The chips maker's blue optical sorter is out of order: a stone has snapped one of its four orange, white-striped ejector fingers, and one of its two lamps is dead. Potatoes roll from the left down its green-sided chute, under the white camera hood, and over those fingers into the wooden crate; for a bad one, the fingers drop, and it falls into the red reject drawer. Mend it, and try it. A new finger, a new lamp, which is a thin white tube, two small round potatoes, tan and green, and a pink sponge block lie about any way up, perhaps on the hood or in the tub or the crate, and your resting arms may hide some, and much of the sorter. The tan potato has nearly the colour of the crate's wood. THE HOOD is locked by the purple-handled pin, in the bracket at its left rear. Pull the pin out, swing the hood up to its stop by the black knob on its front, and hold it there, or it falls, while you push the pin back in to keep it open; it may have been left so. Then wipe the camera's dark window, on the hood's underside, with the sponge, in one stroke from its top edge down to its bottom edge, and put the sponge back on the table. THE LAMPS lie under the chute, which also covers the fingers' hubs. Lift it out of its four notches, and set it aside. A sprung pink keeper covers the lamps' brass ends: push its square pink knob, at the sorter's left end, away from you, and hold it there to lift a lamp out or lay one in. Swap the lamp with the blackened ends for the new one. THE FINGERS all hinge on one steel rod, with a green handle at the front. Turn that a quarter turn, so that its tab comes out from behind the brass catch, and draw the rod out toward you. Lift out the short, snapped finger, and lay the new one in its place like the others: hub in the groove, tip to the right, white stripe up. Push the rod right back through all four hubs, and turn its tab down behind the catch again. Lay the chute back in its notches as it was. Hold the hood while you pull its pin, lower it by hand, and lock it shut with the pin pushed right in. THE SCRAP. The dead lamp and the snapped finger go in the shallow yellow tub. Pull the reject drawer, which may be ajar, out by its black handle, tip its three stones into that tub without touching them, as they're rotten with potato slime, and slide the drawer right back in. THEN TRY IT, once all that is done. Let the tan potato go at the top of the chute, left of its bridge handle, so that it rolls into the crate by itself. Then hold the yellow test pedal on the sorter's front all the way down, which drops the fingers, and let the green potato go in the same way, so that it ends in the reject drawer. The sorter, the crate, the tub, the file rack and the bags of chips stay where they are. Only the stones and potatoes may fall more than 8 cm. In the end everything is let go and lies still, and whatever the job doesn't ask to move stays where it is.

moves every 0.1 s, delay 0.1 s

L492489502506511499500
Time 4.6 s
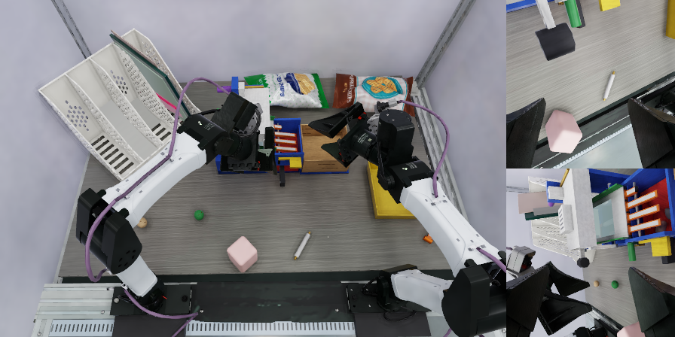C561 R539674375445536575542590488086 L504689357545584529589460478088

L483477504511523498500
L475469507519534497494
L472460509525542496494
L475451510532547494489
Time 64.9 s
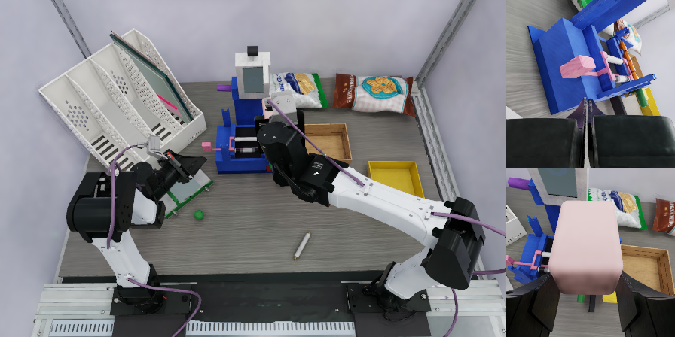C561 R517669377495531595599490508053 L463712382556509582556422471000

R570556460451501490490
R562544448452502496490
R557541440451506500490
R554539438449510502490
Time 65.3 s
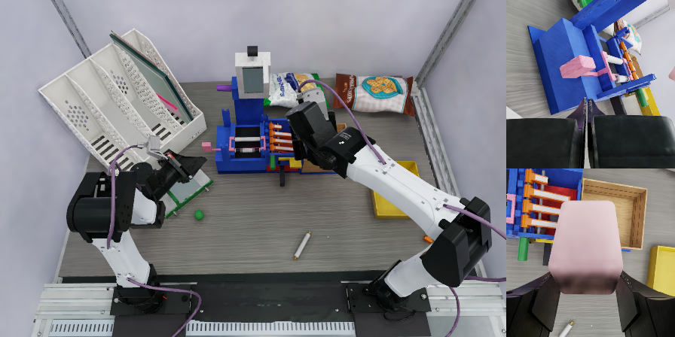C561 R541687371505574567599485509053 L463712382556509582556422471000

R548548454451511503490
R541560471452510503490
R535571482454510505490
R531571487457511509490
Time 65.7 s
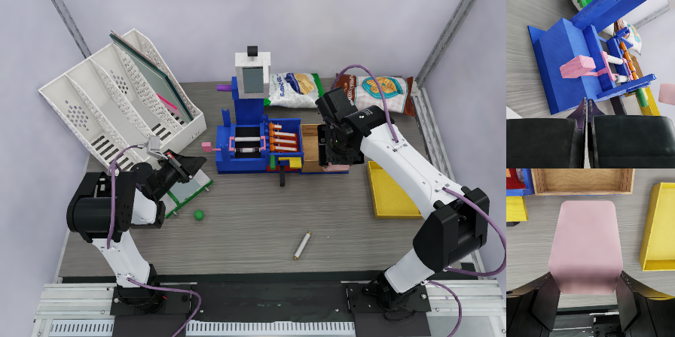C561 R555699366508594534600492498053 L463712382556509582556422471000

R521564485468507509490
R512558485479504508490
R502544484488499505490
R496536482492495503490
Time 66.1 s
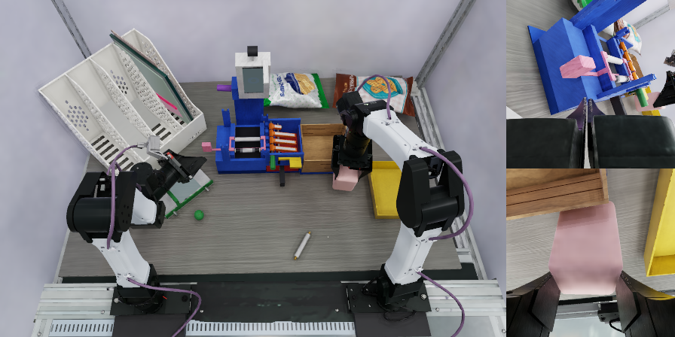C561 R565719366503600503599497484053 L463712382556509582556422471000

R497523485495495501490
R498516487496495500490
R498514487496495500528
R498514487496495500528
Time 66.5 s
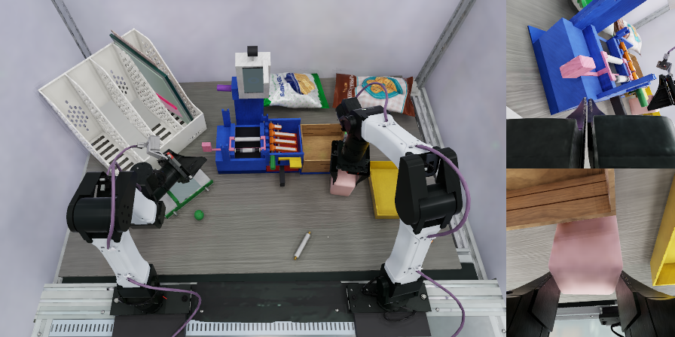C561 R564723365501600501599499484054 L463712382556509582556422471000

R498514487496495500526
R500511484495496499500
R501510483494496498500
R502509481493496498500
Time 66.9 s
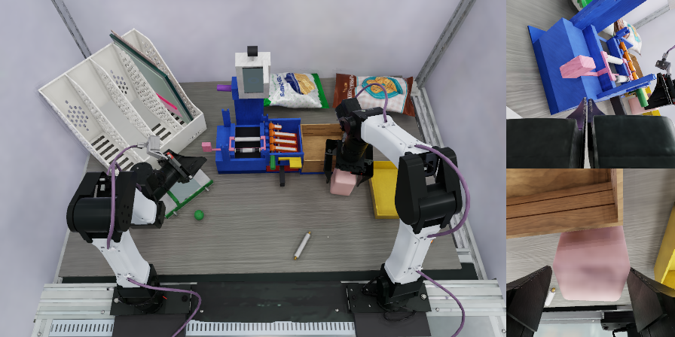C561 R563725367499600504599501484080 L463712382556509582556422471000

R502509481493496498500
R502484483495496498500
R501460486497495498500
R494446487499488498493
R488438488502482499493
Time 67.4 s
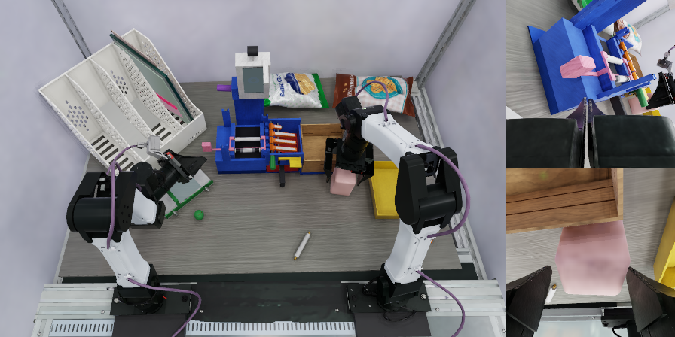C561 R563721367499600504599502485079 L463712382556509582556422471000

R475447489508469499486
R466459492513458499491
R461468493516451498486
R460471497518448498492
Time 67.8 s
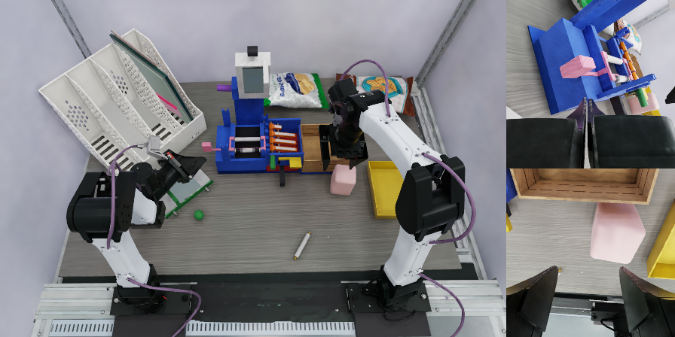C561 R555706369495599514599504509065 L463712382556509582556422471000

R459469501521448498487
R457466504523448498492
R452473512523448497486
R449481520523448497491
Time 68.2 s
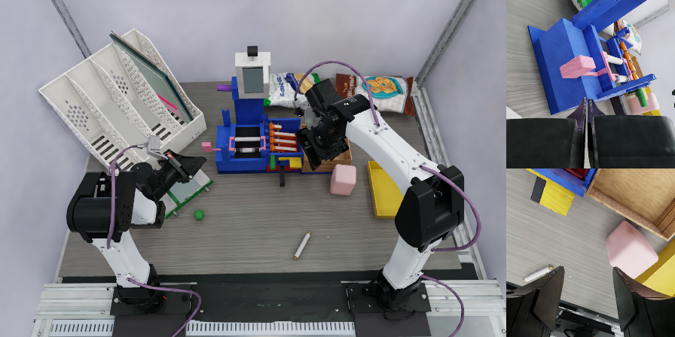C561 R542700370486595526585498553050 L463712382556509582556422471000

R445486530525449496485
R442491535526449495491
R436493538527450494490
R432491537529450494495
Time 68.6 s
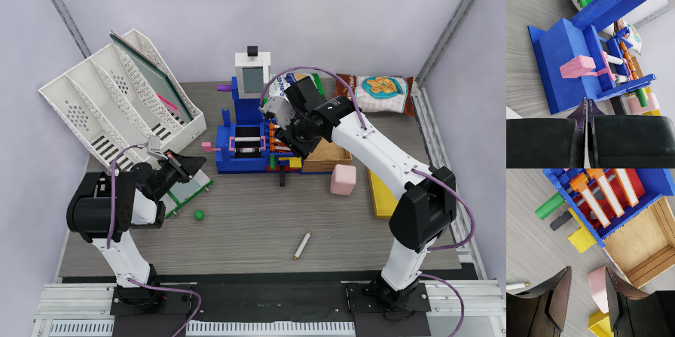C561 R527695378472588538553481583034 L463712382556509582556422471000

R426491533531452494500
R422492529532454495500
R431518517523467494500
R441542507514479493500
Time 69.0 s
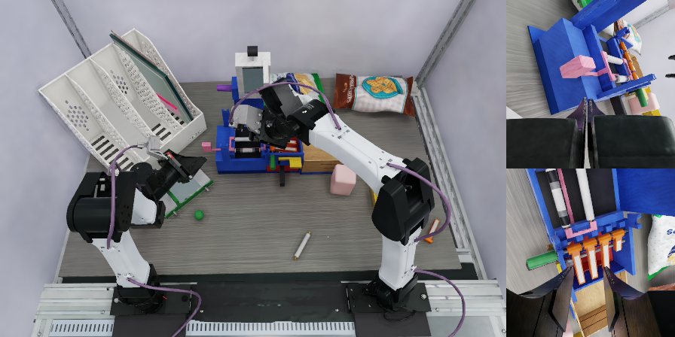C561 R505695389457578545511455589031 L463712382556509582556422471000

R455549501508489494500
R466547498505495495500
R484528494497497497500
R498510493490498500500
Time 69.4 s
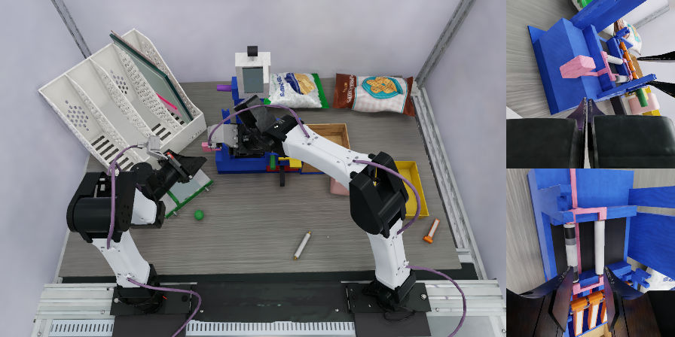C561 R494708389455578543502452588031 L463712382556509582556422471000

R507503489485498500500
R510501485481498500500
R511508484484499499500
R507515480486498497500
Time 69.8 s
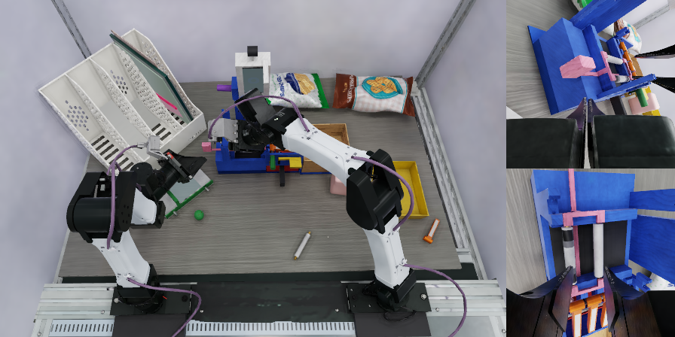C561 R494706391453580537503460591031 L463712382556509582556422471000

R501516478490497497500
R495512479493496498500
R494508483495496498500
R494507484496496498500
